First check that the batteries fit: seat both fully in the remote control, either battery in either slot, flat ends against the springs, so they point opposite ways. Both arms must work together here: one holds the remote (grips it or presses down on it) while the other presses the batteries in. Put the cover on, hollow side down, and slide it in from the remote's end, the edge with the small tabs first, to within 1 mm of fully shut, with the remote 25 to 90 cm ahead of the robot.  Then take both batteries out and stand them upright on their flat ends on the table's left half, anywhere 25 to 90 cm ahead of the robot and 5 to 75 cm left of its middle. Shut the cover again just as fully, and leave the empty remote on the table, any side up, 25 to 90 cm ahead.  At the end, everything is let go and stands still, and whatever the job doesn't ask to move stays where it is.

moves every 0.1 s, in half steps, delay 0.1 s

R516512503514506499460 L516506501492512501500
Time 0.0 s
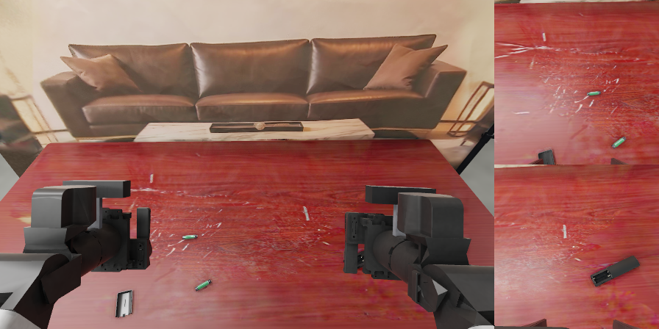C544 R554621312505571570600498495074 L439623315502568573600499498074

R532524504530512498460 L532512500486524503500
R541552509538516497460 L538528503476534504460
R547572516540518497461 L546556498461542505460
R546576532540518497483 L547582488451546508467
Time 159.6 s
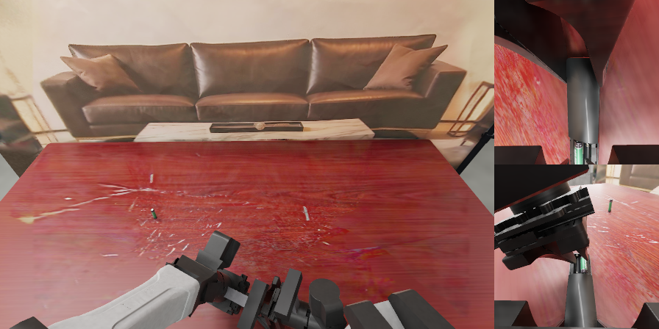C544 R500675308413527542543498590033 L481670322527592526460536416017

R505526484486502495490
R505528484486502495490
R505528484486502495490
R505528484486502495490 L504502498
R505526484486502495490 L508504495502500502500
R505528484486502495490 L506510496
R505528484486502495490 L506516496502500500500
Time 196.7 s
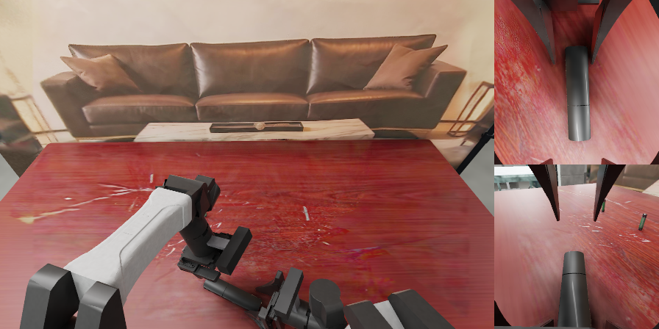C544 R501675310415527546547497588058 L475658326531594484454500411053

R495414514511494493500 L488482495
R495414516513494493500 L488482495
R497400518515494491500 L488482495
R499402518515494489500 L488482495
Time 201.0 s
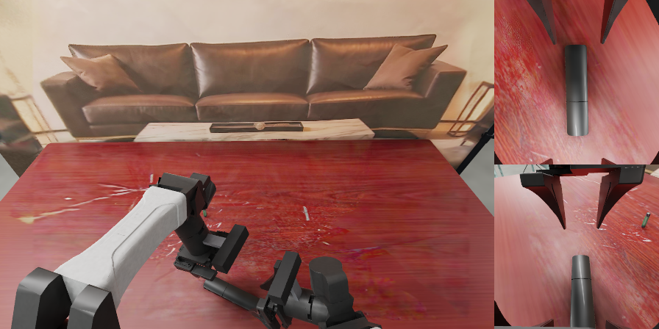C544 R503662306420544540545500590058 L473656325532594485455501411053

R498488506
R498488506
R498488506
R498488506
R498488506
R498488506
R498488506
R500490506
R500492506
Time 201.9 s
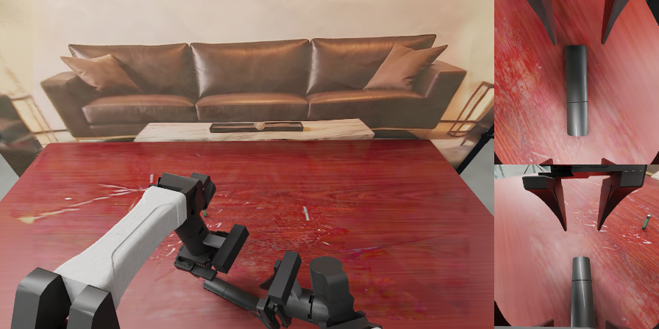C544 R503661306419543540544499590058 L474656325532594485455501411053

R500492506
R500492506
R500494506
R500494506
R500494506
R500494506
R500494506
R500494506
R500494504
R500496502
hold
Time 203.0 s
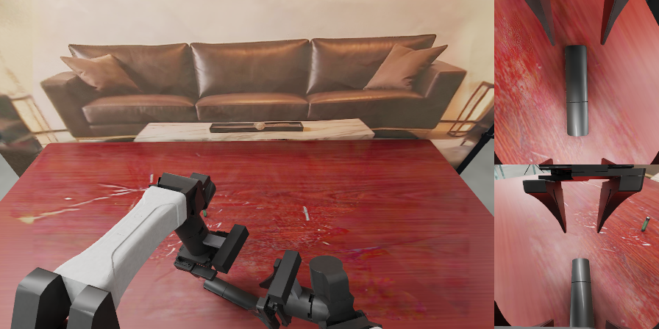C544 R503661306419543540544499590058 L474656325532594485455501411053

hold
hold
hold
hold
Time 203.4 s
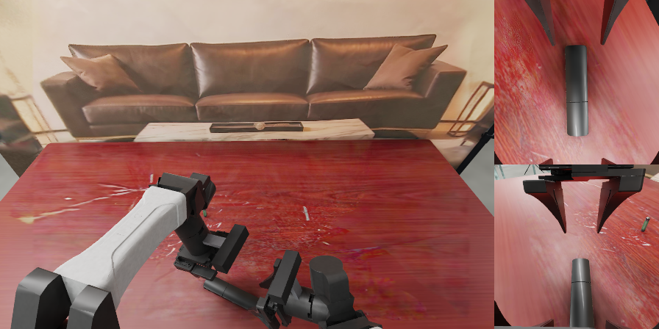C544 R503660306419542540544499590058 L474656325532594485455501411053

done
